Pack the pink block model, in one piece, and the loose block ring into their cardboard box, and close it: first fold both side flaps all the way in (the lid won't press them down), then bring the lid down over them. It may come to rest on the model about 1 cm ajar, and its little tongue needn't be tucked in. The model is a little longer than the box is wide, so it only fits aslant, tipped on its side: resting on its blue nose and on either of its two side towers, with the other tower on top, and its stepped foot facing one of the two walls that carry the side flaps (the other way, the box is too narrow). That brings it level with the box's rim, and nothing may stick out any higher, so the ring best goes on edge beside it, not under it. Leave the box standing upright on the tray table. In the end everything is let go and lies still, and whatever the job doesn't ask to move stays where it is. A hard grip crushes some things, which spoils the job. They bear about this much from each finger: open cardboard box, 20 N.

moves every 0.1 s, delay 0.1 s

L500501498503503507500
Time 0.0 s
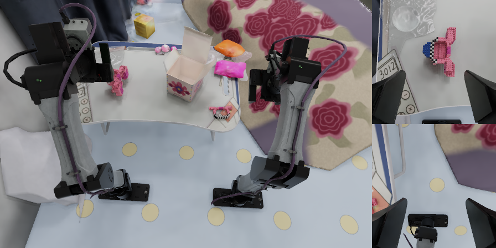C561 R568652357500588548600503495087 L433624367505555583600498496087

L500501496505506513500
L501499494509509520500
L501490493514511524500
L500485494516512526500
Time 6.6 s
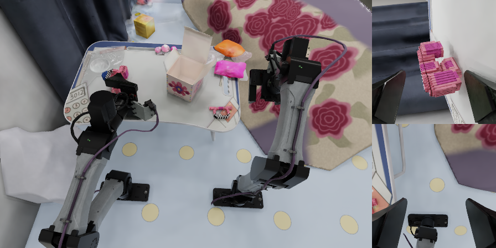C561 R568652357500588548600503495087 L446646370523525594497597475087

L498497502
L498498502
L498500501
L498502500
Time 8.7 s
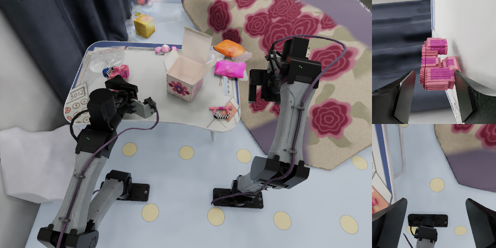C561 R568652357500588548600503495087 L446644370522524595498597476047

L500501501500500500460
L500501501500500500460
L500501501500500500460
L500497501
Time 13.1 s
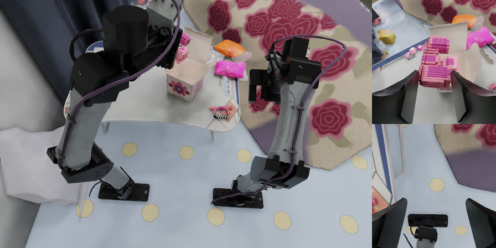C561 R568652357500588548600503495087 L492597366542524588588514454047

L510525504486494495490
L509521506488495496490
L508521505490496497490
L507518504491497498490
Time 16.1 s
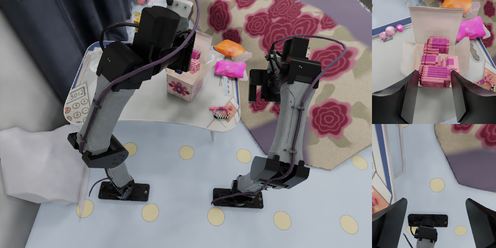C561 R568652357500588548600503495087 L498609370537541584592499460047

L499527504490500506490
L502532504489500506490
L503535505488500507490
L503535506488500507490
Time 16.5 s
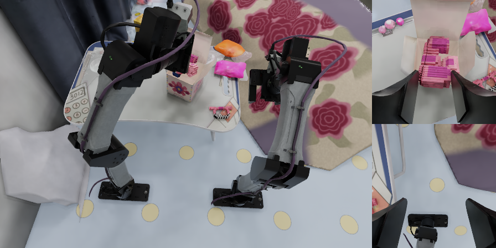C561 R568652357500588548600503495087 L497614370535547581592500460047

L502531506489500505490
L503533506489500506490
L504535506489500506490
L505533506489500506490
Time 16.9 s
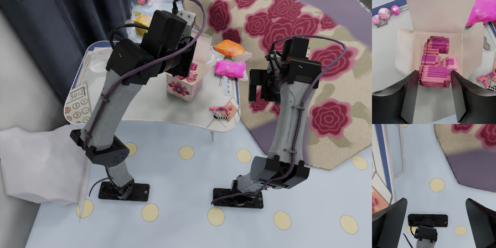C561 R568652357500588548600503495087 L498622371533555577592502460047

L505531506490500505490
L504527506491500505490
L503526505491500504490
L502520505493499504490
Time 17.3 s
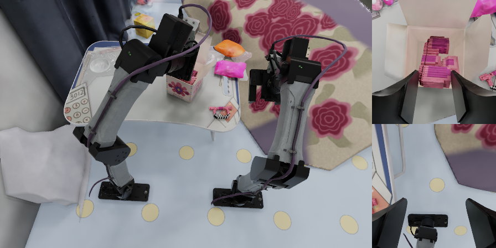C561 R568652357500588548600503495087 L499627372531560574591502459047

L501521505493499504490
L501521504493499504490
L501522504493500504490
L501522505492500504490
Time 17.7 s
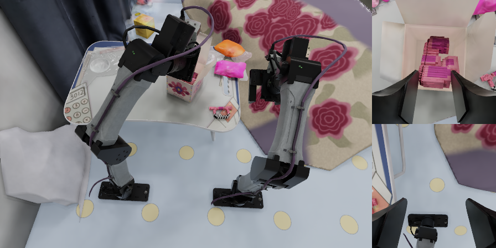C561 R568652357500588548600503495087 L500630373530563572591502459047

L501521505493500504490
L501517504494499504490
L500514502495499503490
L500513502495499503490
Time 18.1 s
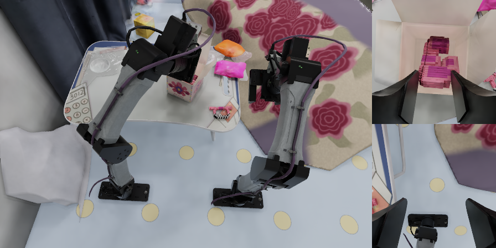C561 R568652357500588548600503495087 L500632373530565570591502459047

L499512502496500503490
L499512502496500503490
L499512502496500503490
L499511502496500503490
L499510501496500503490
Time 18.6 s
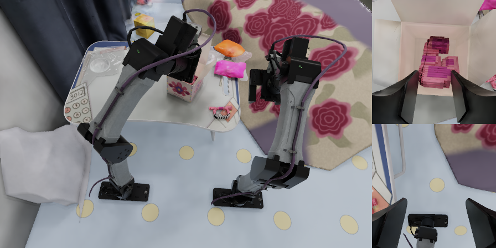C561 R568652357500588548600503495087 L500634374529566569591502460047

L499506500
hold
L499497498
L499497498
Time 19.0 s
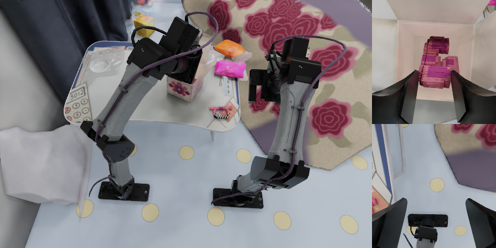C561 R568652357500588548600503495087 L500636374527569567591503460047

L499497498
L500497499
L500497500
L501497501
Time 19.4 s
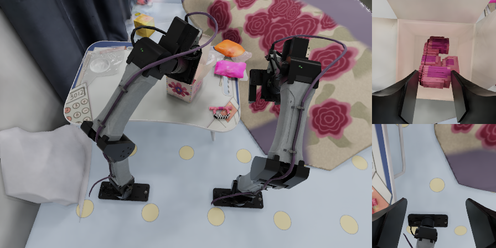C561 R568652357500588548600503495087 L500636373527569567591503459047

L501498501
L501498501
L501499501
L501499501
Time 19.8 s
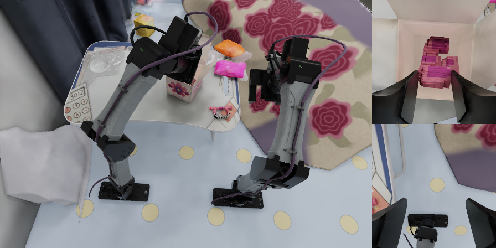C561 R568652357500588548600503495087 L500635373527569567591503459047

L501499501501500499514
L501499501501500499510
L501499501501500499509
hold
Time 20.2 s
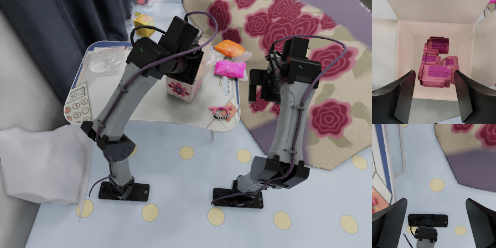C561 R568652357500588548600503495087 L500635374527569567591503459057

hold
hold
R495493501505501498500 L499491499503500499500
R491486502511501497500 L498482498506500498500
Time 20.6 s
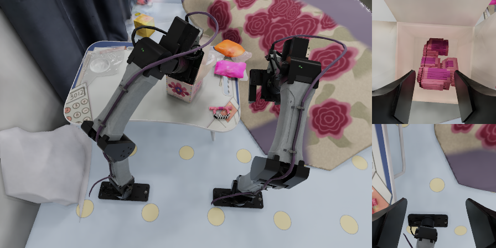C561 R568652357500588548600503495087 L501636374527569567591503459057

R487481503516502496500 L498474497508500496500
R486478503520503495500 L498467496510500495500
R487478504521504495495 L496462496512500495500
R488480507522504495495 L495462495513500495500
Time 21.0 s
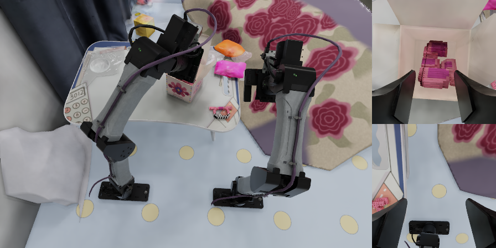C561 R562648357503580560600499497086 L501631374530564570591501460057

R489481509522504496490 L494463495513501496485
R489482510523505497493 L493461495513503496485
R487481509524504498500 L489460499514506495477
R485481508524504498500 L485461502515508495485
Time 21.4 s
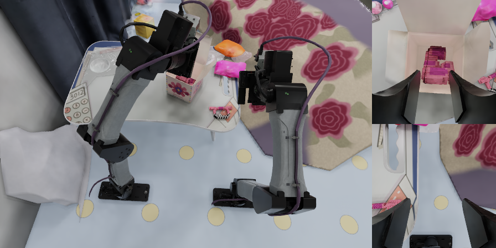C561 R556646358505569573600496497077 L500623374534557575591501458037

R483480507525504500500 L481466507514510495477
R483481506525504501500 L480471511512512495485
R483483504525504502500 L483478516511514495477
R483482502526504503500 L486484518510516496485
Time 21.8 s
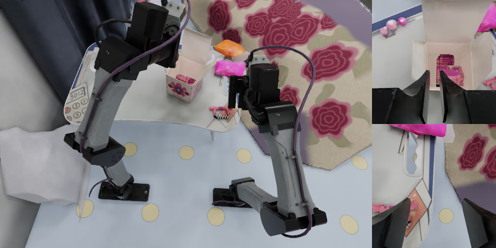C561 R548646358504554584600494499077 L491615378541546579589500454005

R483482500526504505500 L488489517510517496495
R483481499526504507500 L488488516512518495500
R485481497526504508500 L489489515513519495500
R485482495525504509500 L490489514515519494500
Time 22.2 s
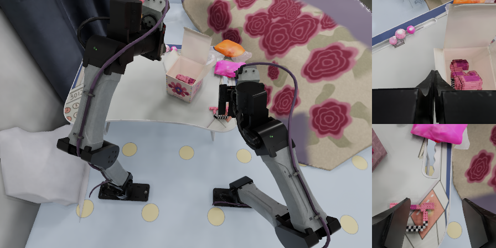C561 R541646356499539592600495503077 L484617385548543576585498447000

R487483492524503511500 L494493513515520494500
R488484490524503512500 L497498511514520495500
R493487490521503512500 L503500507513520496500
R496489492517504511500 L508501503512519496500
